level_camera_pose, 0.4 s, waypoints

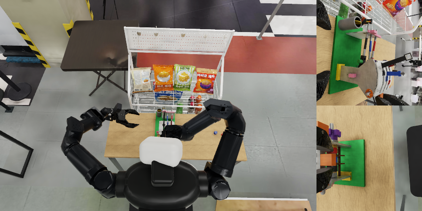R 70 1191 447, 1 96 28, -100 0 5, 30. L -122 1209 587, 88 47 5, 5 0 -100, 80. Camera 1347, 1 86 50, 100 -1 0
R517798362501596528400500505030 L470802397588547505505500400080

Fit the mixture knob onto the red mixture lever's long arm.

R526788365502596528401499510031
